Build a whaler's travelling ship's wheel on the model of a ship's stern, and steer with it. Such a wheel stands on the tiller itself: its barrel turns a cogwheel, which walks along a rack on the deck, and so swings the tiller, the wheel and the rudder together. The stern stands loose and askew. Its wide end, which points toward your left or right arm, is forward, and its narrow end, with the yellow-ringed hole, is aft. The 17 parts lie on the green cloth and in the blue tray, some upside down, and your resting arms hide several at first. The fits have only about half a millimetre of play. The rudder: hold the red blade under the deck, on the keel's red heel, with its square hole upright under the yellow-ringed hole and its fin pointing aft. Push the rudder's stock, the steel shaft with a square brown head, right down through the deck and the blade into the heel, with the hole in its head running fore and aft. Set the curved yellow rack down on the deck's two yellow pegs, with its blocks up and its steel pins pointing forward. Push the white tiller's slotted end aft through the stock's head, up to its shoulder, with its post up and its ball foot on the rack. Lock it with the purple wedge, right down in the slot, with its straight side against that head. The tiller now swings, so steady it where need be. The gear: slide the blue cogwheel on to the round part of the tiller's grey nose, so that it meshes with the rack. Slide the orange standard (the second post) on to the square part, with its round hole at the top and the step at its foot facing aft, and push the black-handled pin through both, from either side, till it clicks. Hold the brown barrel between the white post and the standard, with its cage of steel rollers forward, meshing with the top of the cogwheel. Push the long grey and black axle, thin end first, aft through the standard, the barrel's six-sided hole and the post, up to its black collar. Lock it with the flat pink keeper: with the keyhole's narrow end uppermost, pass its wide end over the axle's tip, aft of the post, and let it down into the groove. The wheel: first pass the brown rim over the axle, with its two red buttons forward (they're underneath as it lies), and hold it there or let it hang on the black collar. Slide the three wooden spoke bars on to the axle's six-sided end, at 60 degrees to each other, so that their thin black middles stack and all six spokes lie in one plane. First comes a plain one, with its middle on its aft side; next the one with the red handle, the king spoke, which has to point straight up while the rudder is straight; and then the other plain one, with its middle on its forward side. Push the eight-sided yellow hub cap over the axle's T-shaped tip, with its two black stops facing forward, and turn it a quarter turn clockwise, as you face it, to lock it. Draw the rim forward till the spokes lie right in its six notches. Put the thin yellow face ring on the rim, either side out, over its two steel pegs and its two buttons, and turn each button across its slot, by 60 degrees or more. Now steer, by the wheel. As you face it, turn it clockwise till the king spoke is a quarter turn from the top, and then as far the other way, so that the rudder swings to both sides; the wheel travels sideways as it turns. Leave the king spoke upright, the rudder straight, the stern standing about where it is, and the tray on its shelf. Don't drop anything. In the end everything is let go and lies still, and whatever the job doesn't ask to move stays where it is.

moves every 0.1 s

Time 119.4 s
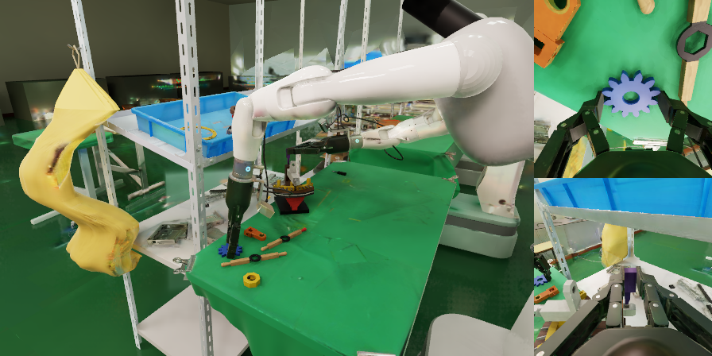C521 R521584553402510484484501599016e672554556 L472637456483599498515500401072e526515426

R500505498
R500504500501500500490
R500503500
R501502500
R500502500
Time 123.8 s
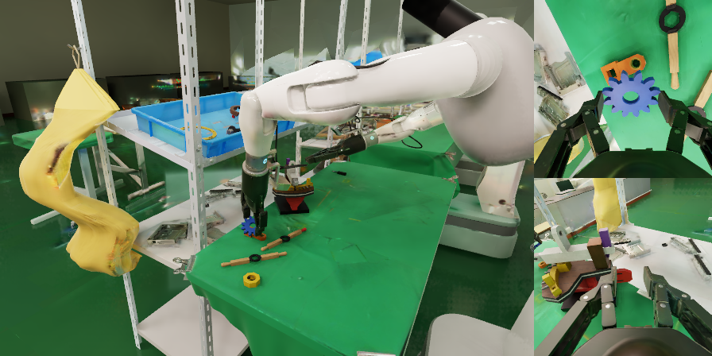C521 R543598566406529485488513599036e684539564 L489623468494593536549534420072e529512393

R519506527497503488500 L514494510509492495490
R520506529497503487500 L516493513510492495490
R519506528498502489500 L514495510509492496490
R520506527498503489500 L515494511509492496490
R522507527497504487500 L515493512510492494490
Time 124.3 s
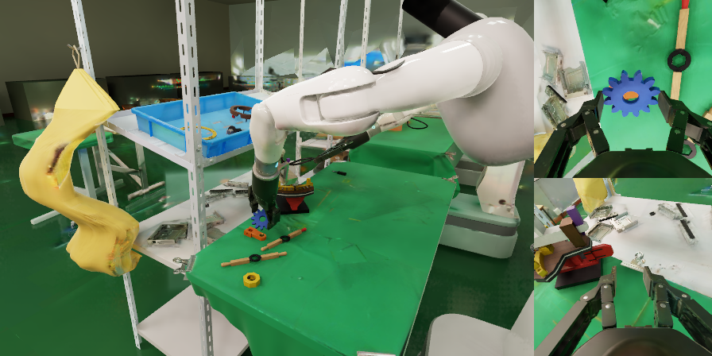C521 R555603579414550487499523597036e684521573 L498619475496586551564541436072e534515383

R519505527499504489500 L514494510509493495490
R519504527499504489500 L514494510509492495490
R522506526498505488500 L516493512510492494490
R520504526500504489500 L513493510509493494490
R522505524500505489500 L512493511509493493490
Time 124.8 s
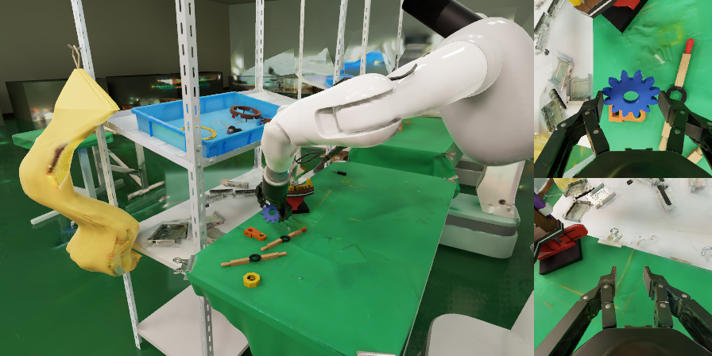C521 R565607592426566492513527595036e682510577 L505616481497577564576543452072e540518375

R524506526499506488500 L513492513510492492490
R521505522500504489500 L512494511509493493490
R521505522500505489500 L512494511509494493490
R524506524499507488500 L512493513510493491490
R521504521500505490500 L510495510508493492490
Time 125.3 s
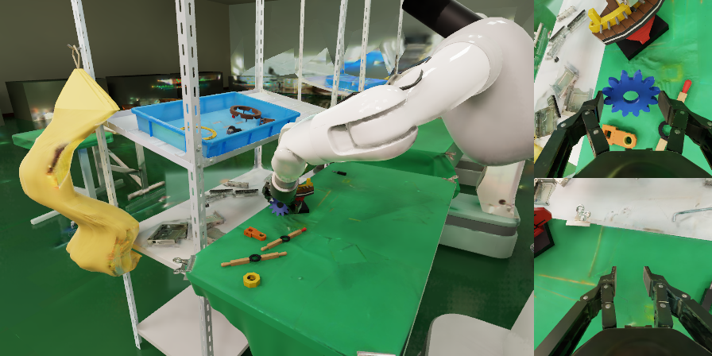C521 R577611603440580497530525592036e680505578 L512613487499566575587538468072e544522371

R520504519500506489500 L509495510508493492490
R524507520500508487500 L511493514510493491490
R518504518501505490500 L509495510508494492490
R519504517500506490500 L510495512509494492490
R524506520500510487500 L511494515511493490490
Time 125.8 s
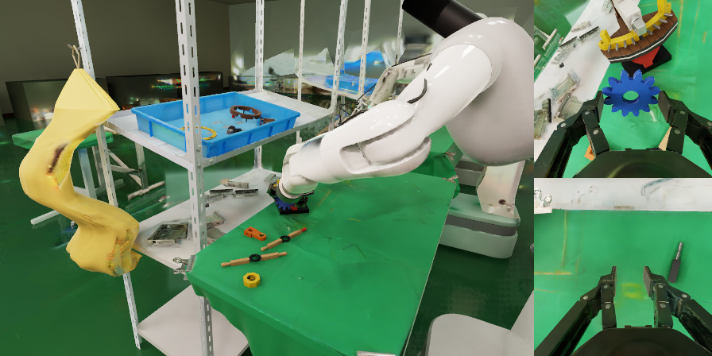C521 R589614612458591504547518586036e674505580 L516610493498553585594530483072e549527369

R517504515501506491500 L510497511508495491490
R515503513501506490500 L510496511508494491490
R523505517501510487500 L511493515512493490490
R521504517502510486500 L516494516514492487490
R519505515502510486500 L515493516514492486490
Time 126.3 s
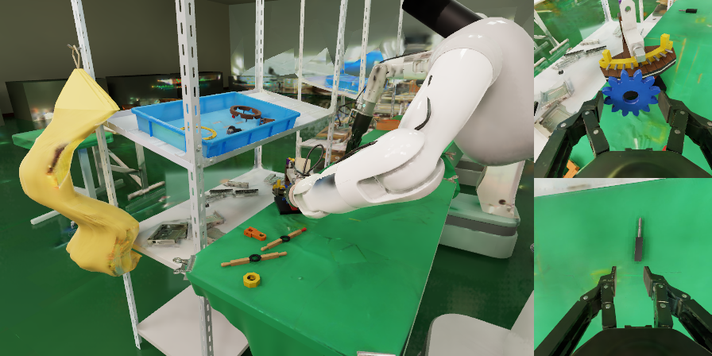C521 R600617621480597511563504577036e664505582 L522607499496537593599514499072e555538369

R508510509501506491500 L514493516513492487490
R501514505500502496500 L512493516512493488490
R501511502 L508496510508495492490
R500504500 L506496508508496493490e515519506
L505496509508495493490
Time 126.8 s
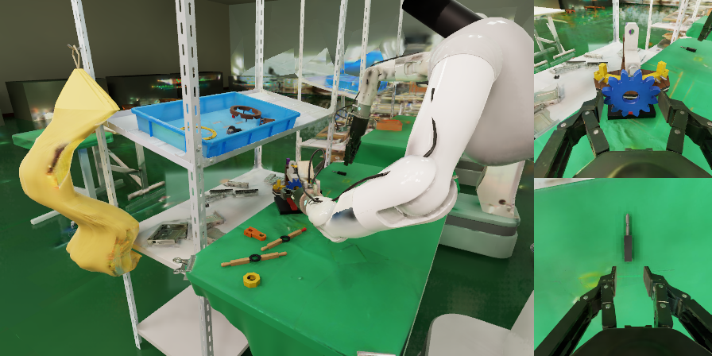C521 R601621623487598512566500575036e657506583 L526604505491522597599497510072e563549371

L506497508506497494490
L503498507503499497490
L499499507
L499498509501499499490
L500499508
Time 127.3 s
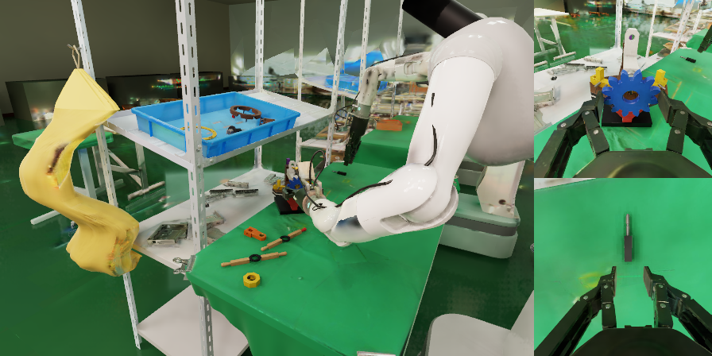C521 R601621623486598512566500575036e657506583 L527604508489518598599492512072e566552374

L501499509501499499490
L500499506
L501498503
hold
hold
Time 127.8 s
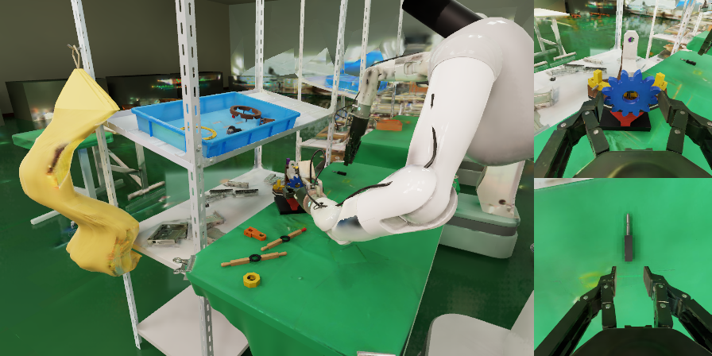C521 R601621623487598512566500575036e656506583 L528604510489518598599491513072e566553374

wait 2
R498510501500500500495 L499500503
R497519502500501500495 L498499505
R498515501 L499499504
R498512502 L501500503
R498513502 L501500504
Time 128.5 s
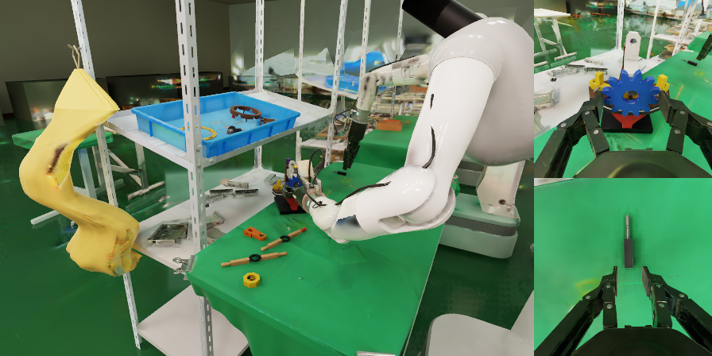C521 R600627623487598512567500574032e654509583 L527604511488518598599491513072e566554375

R497514501 L501500505
R498509501 L501499504
R498507501 L501500504
R498507501 L501500504
R498507501 L500500504
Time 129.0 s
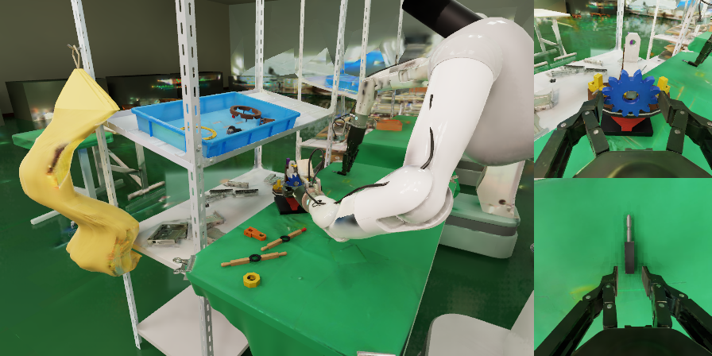C521 R599632624487598512567500575032e652512582 L527603513489518598599491513072e565554376

R498507501 L500500505
R498507501 L500500506
R499506501 L501500505
R499503501 L501500503
L501500502
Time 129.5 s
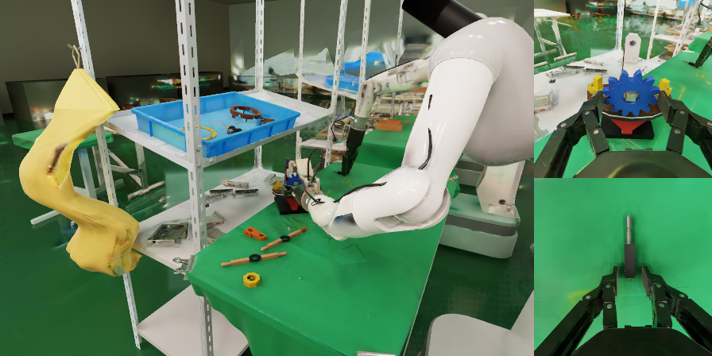C521 R599635624487598512567500574032e651513582 L526603514488518598599491513072e565555377

R499500500500500499468 L501500501
R499500501500500499468 L502500501
R499499501500500500479
R500499501500500500488
R500499501500500500488
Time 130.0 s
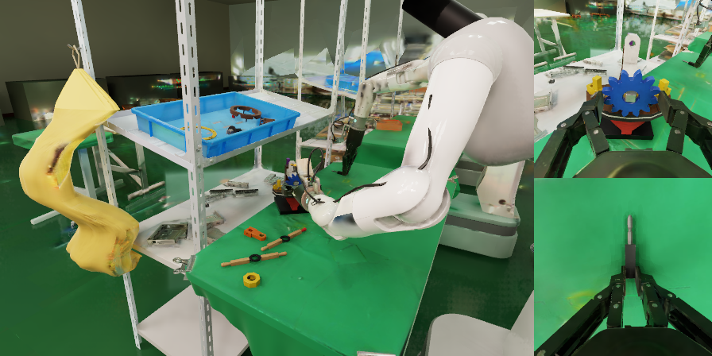C521 R599635624487599511567500575013e650513582 L527603515489517598599491513072e565555377

R500500500500500500488
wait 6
L499500501
L499500501500501499490
L499499501
L498499501
L499500501500500499490
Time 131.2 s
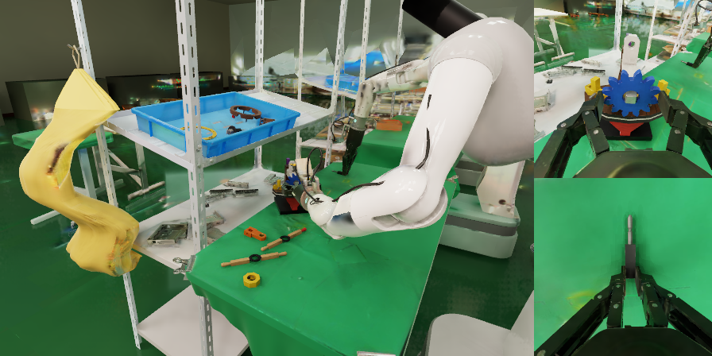C521 R599635624487599511567500575013e650513582 L527603515490517598599490512072e564555378

L498500502
L498500504
L498500505
L499500505
L499500506
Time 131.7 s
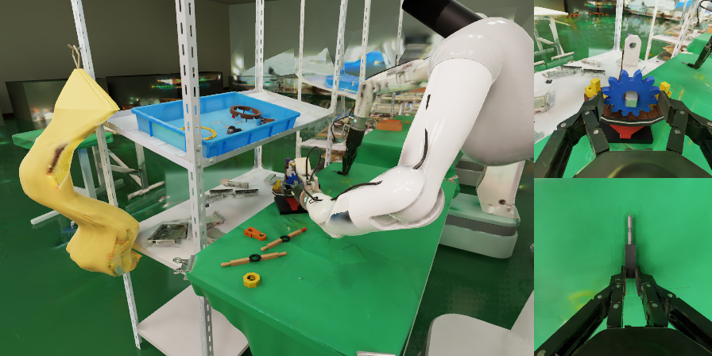C521 R599635624487599511567500575013e650513582 L526603517490518598599490512072e563555379

L499500507
L498499508
L499500505
L499500502
hold
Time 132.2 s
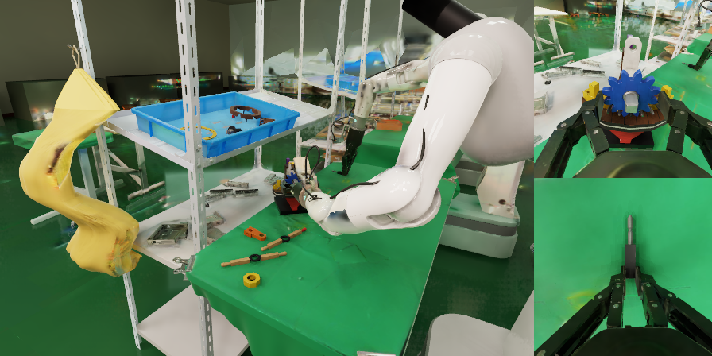C521 R599635624487599511567500575013e650513582 L526603519490518598599489512072e563556380

hold
hold
L499499500500501500514
L499499500500501500514
L500500500500500500512
L500502499
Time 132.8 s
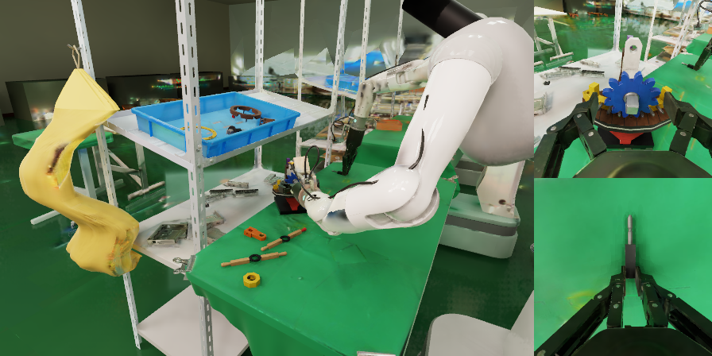C521 R599635624487599511567500575013e650513582 L526603520490518598599489512085e562555380

hold
hold
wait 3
L501498488
L502496477
L503496471499501501500
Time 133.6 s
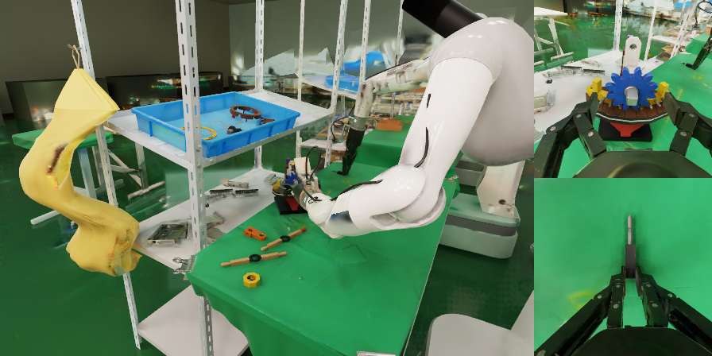C521 R599635624487599511567500575013e650513582 L526602514490517598599489511085e563553377

L503495472499501502500
L501498480495504507500
L500501489492506511500
L497501492491508514500
L498503491490508514500
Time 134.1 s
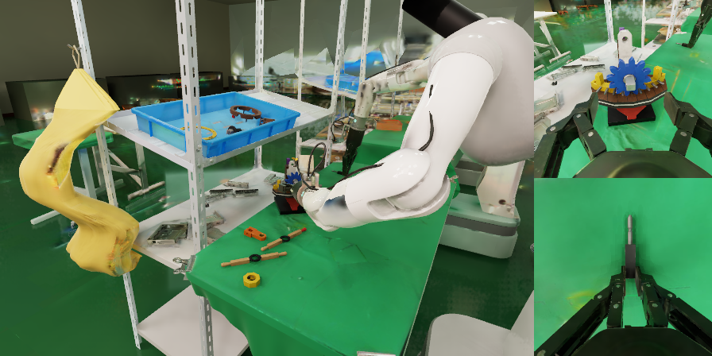C521 R599635624487599511567500575013e650513582 L527602506496527596600506502085e559544371

L496503491490508515500
L497503491490509515500
L496503490490509515500
L495503490491510515500
L494504489491510515500
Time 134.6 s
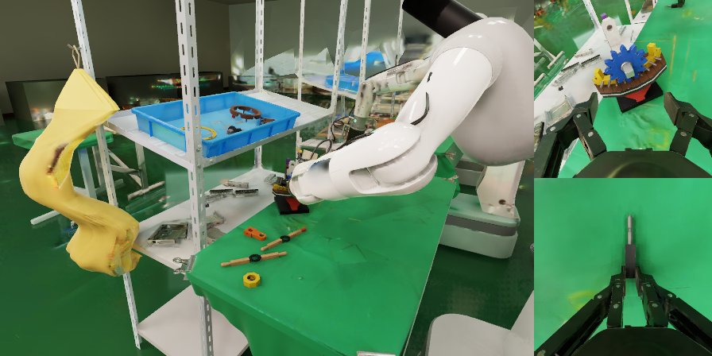C521 R599635624487599511567500575013e650513582 L525603502502540591595529485085e552535370

L494504490491510515500
L494505490492511515500
L493506490492511514500
L492507489491511514500
L491505490491511514500
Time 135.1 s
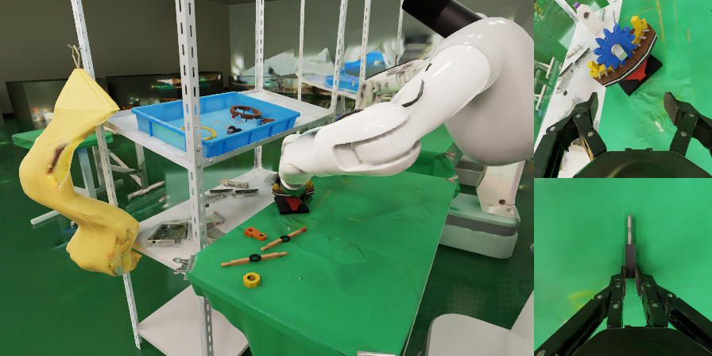C521 R599635624487599511567500575013e650513582 L521606497506556583578549461085e545527372

L491505490492512514500
L491506491492513513500
L491506492491513513500
L491505492491513513500
L491506491491513512500
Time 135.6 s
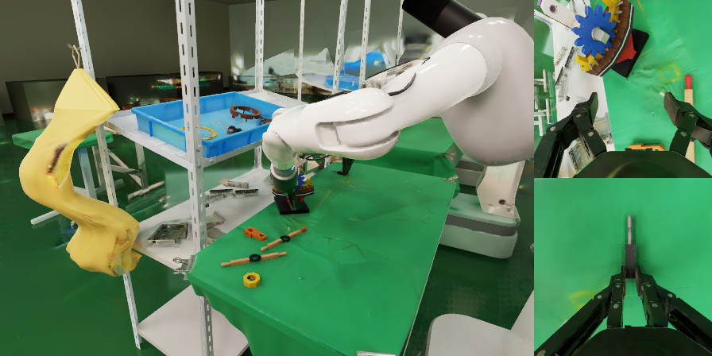C521 R599635624487599511567500575013e650513582 L516609492509570571554557438085e539522378

L491506491491513512500
L490505492492514512500
L490506492492514512500
L490506492491513511500
L491506492491514511500
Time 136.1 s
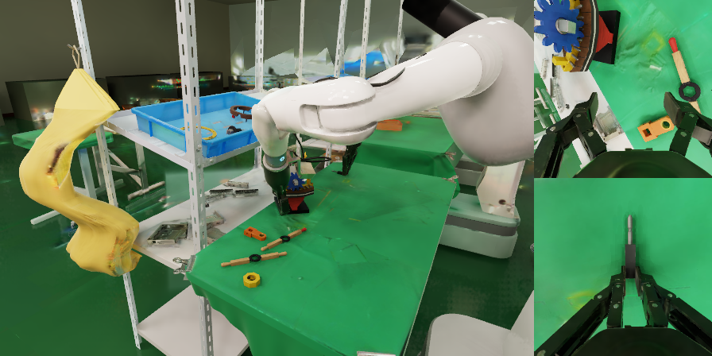C521 R599635624487599511567500575013e650513582 L511611487508581558525554420085e533518386

L490505493491514511500
L490505492490513511500
L490504493491514511500
L490505493491515510500
L489506492490514510500
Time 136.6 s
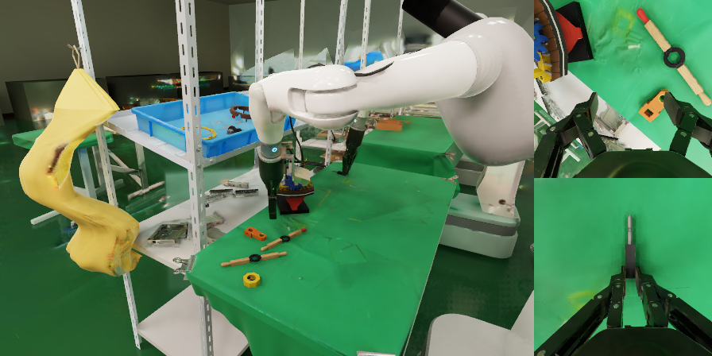C521 R599635624487599511567500575013e650513582 L505614483504591542495542409085e529514395

L489505492490514510500
L490504492490514510500
L490504493490514510500
L490504494491515510500e495498520
L490504493490515509500e496499520
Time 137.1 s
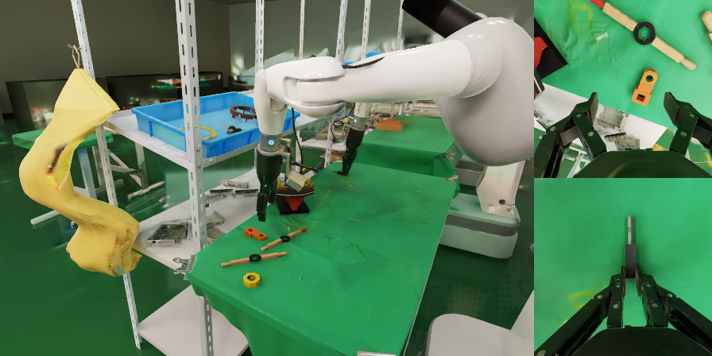C521 R599635624487599511567500575013e650513582 L499616478496597525466523409085e526511405

L490505493490514509500
L490504495490514509500
L492504495490514508500
L493503497491513507500
L496505499495508504500
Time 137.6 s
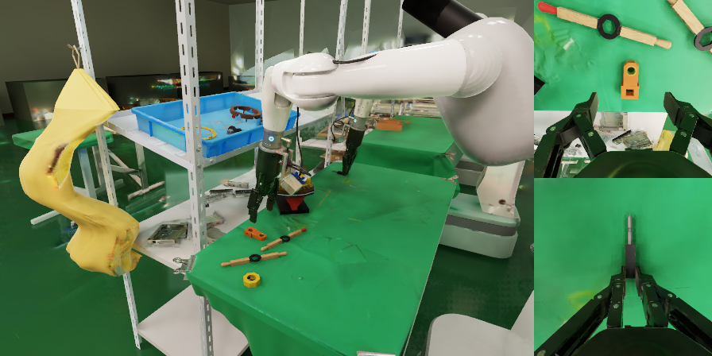C521 R599635624487599511567500575013e650513582 L495618476487598512444503417085e524509415

L498506500498503502500
L499508500
L499508501499502500500
L499508501
L500506502
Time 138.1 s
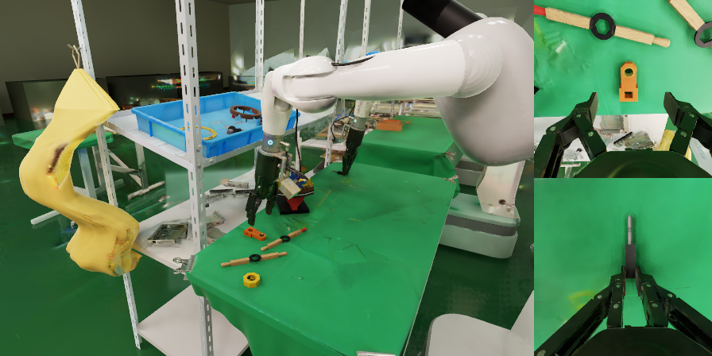C521 R599635624487599511567500575013e650513582 L494621476486598510442501418085e524511417

L501503501
Le499495500
Le499495500
hold
hold
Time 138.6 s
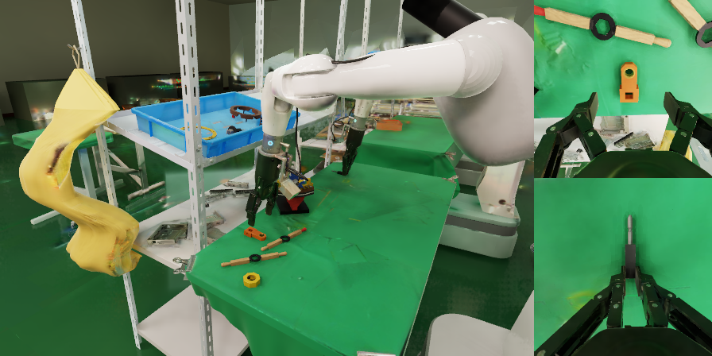C521 R599635624487599511567500575013e650513582 L494622476486598510442501419085e524510417

hold
hold
hold
hold
hold
hold
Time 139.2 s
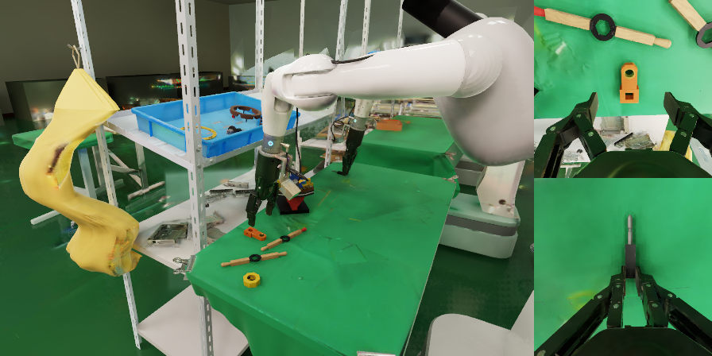C521 R599635624487599511567500575013e650513582 L494622476486599510442500419085e524510417

L498510501500500501460
L497519502500500501460
L499516500499500500468
L499513500500500500488
L498513501
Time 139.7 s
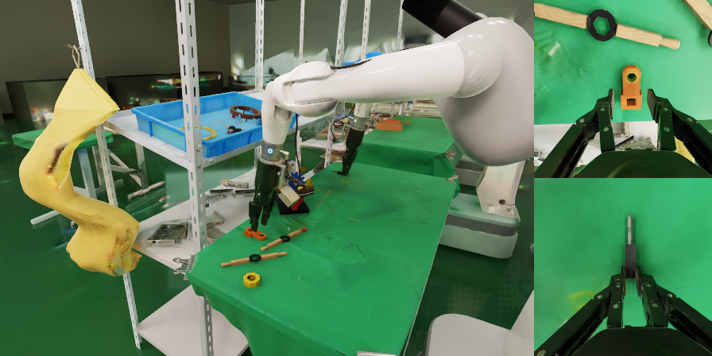C521 R599635624487599511567500575013e650513582 L494628477486598511442500419045e525513418

L498514499
L498509499
L499508500
L498508499
L498508499
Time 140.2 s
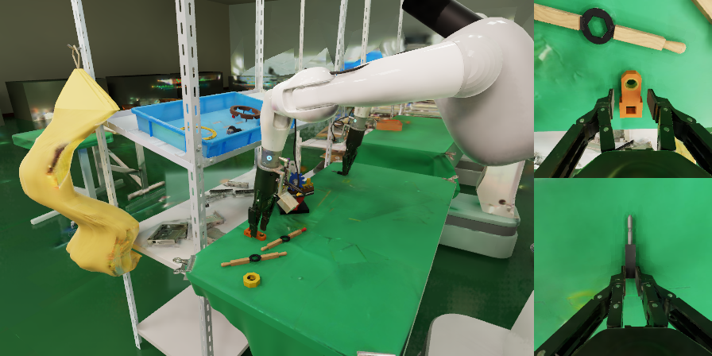C521 R599635624487599511567500575013e650513582 L493633477486598511442500418045e525516419

L499508500
L499508500
L499507499
L499504499
hold
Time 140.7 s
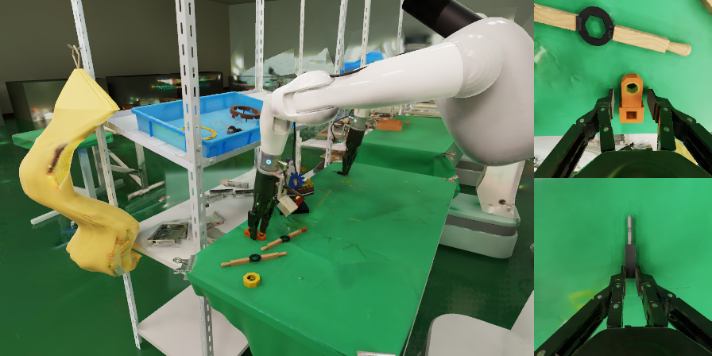C521 R599635624487599511567500575013e650513582 L493635477486598511442500418045e526518420

L499500499499500500468
L499500499499500500468
L500500499500500500478
L500500499500500500488
L499500499500500500488
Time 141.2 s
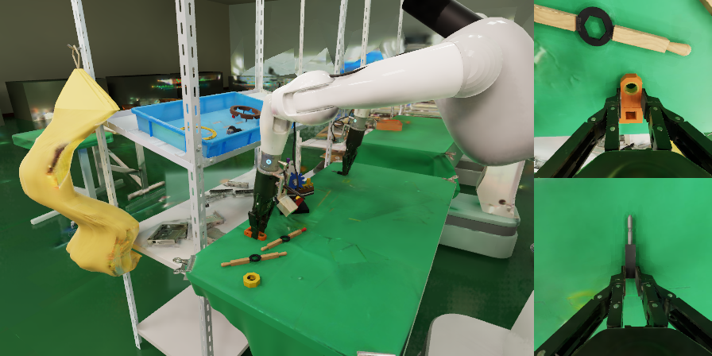C521 R599635624487599511567500575013e650513582 L493635477486598510442500419026e526517420

L499500500500500500488
hold
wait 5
L501488500
L501476500
L501475501503496499490
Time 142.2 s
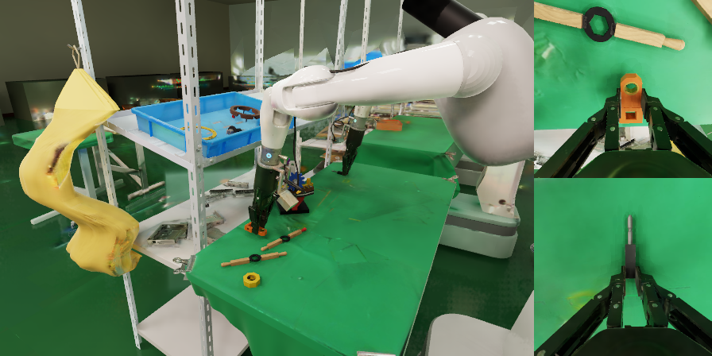C521 R599635624487599511567500575013e650513582 L493630478486598511442501418026e525515419

L503482501505493498490
L508488500508489496490
L510489503511487494490
L512491503512486493490
L513491503512485493490
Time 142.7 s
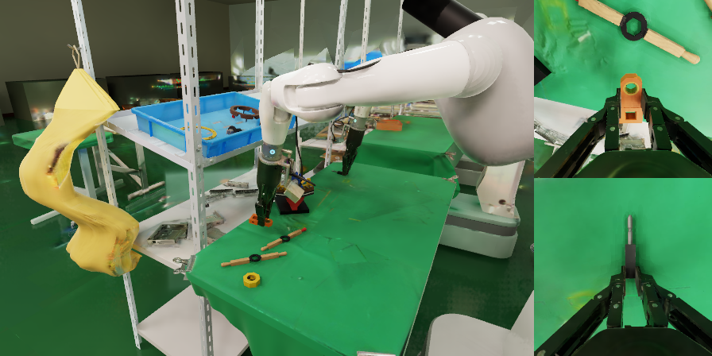C521 R599635624487599511567500575013e650513582 L498623480491596525461520410026e526514406

L514491504512486492490
L513491504511486492490
L512491505511485491490
L512491505511486490490
L511491505511486490490
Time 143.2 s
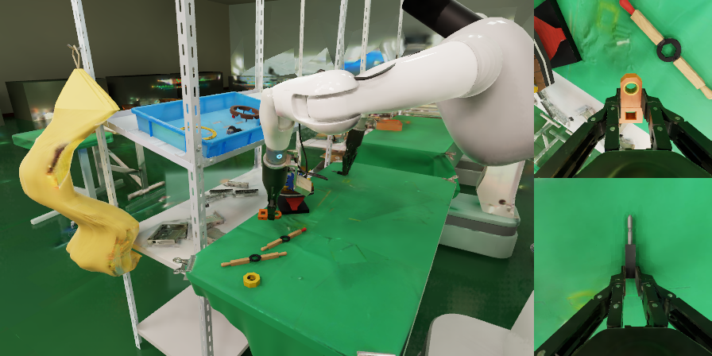C521 R599635624487599511567500575013e650513582 L505619483498590543489542410026e530517392

L511490506511486489490
L511491507511487489490
L510491507510487489490
L510491506510487488490
L510490507510487488490
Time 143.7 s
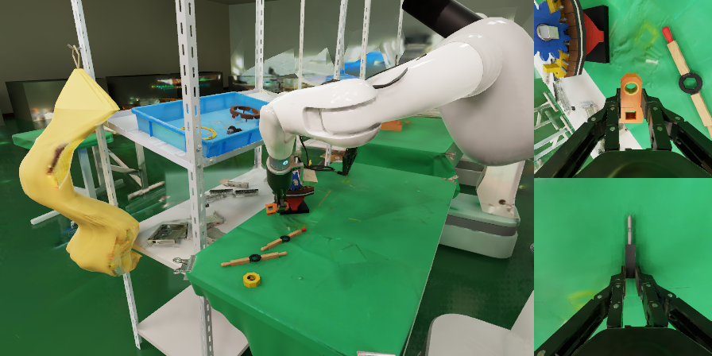C521 R599635624487599511567500575013e650513582 L511614487504582557516556419026e535519383

L509491506510486488490
L510491507510487488490
L509491506509487488490
L509491507509487487490
L509490507510488487490
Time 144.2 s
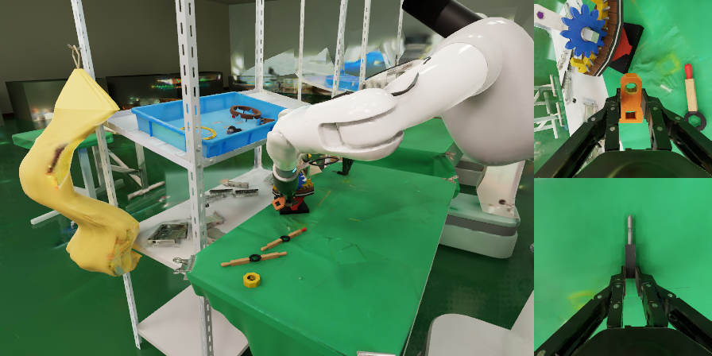C521 R599635624487599511567500575013e650513582 L516610491506570572546562436026e541523376

L509491507510488487490
L507491507509488486490
L508491507509488486490
L507490507509488487490
L508491506509489486490
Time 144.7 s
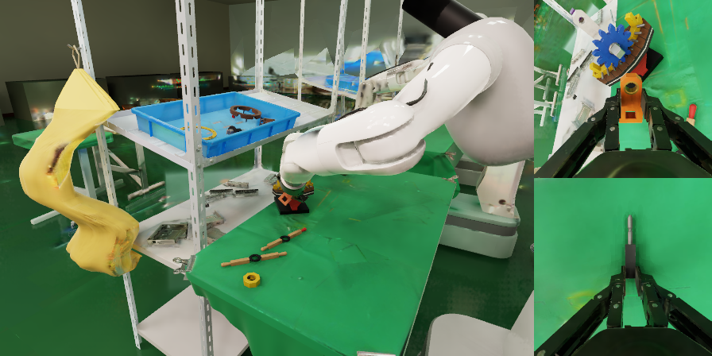C521 R599635624487599511567500575013e650513582 L521605496505555583571557458026e547527370

L508491507510489486490e515515493
L507492507510489486490e516516493
L509492508510490485490
L507492508510490485490
L506493508510490485490
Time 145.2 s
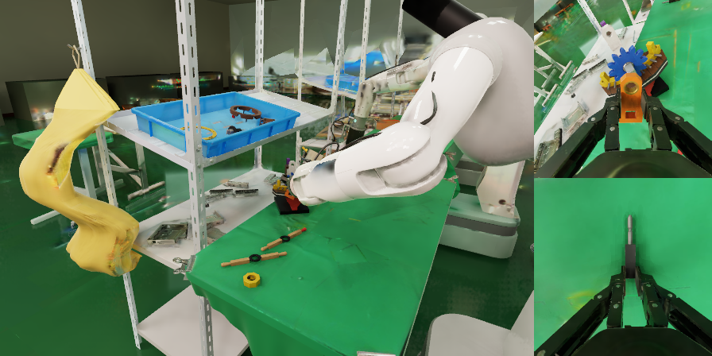C521 R599635624487599511567500575013e650513582 L524600500500537593590540484026e555535367

L507494507510491484490
L506494507511492484490
L505494507511492485490
L505494507512492485490
L505494506512493486490
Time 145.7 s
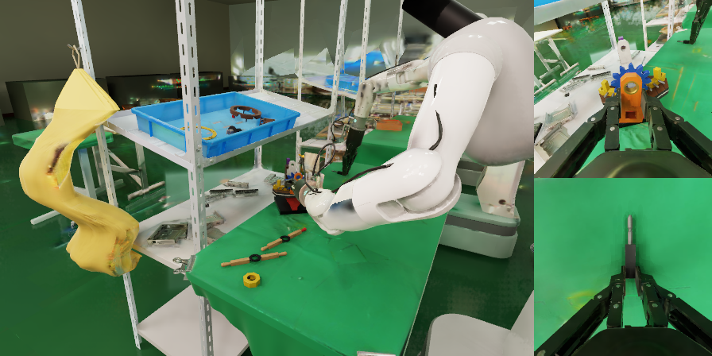C521 R599635624487599511567500575013e650513582 L527597503493520598599515504026e563545369

L504496506511494487490
L503495505510495489490
L502497506506497493490
L501498507502499497490
L499498508
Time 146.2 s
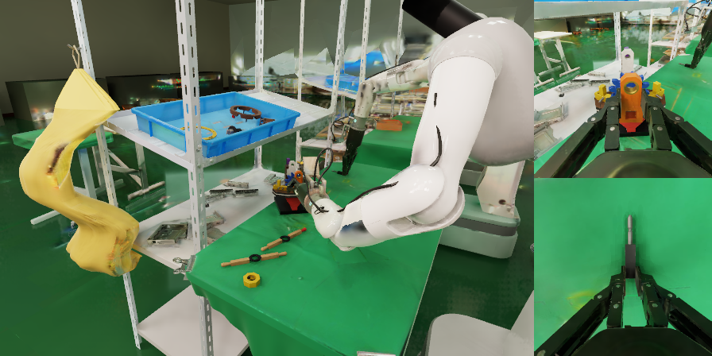C521 R599635624487599511567500575013e650513582 L528596506489511599599502511026e568552372

L499498508501499499490
L500499508e503507506
L501499505
L501499502
hold
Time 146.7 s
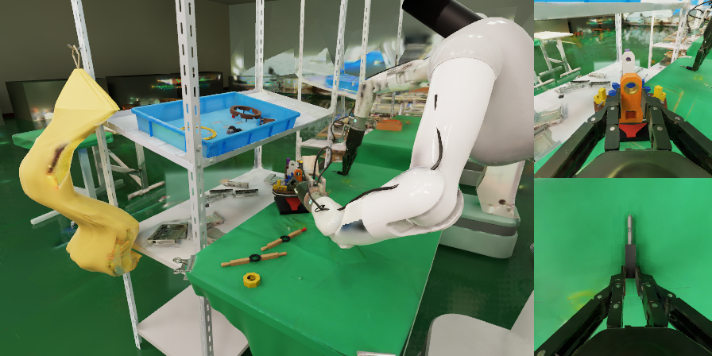C521 R599635624487599511567500575013e650513582 L527596508488510599599501511026e568554373

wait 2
L500500502
L500500503
L500499504
L500500504
L500499505
L500500505
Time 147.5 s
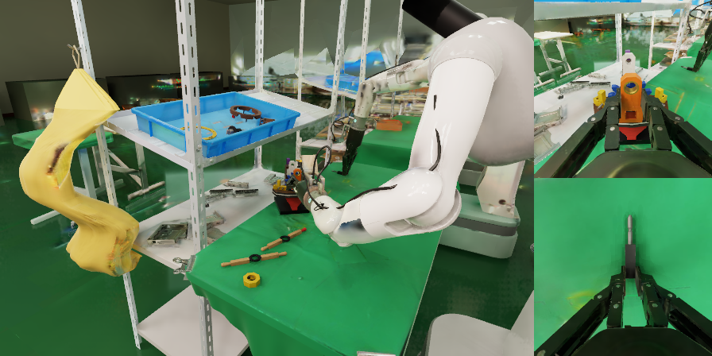C521 R599635624487599511567500575013e650513582 L527596510488510599599501512026e568554374

L500500505
L501500505
L501499503
hold
hold
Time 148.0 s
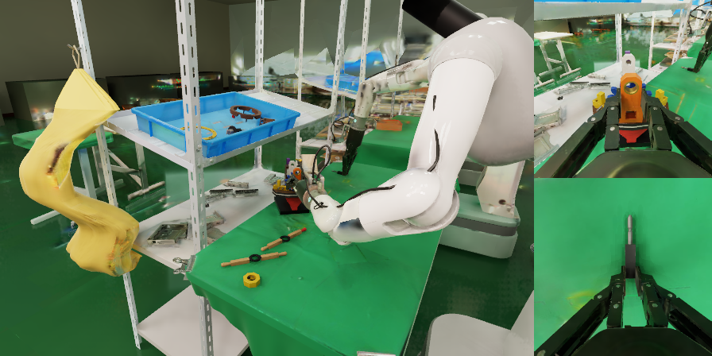C521 R599635624487599511567500575013e650513582 L527596512488510599599501512026e568555375

hold
L500500503
L499500506500501499490
L499500507
L499500507
L500500506
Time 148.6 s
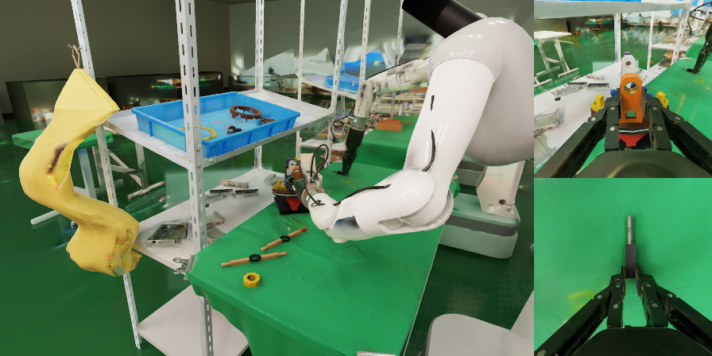C521 R599635624487599511567500575013e650513582 L527596514489510599599500511026e566555377

L500500506
L500500504
L500500502
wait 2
R500488500
R500477500
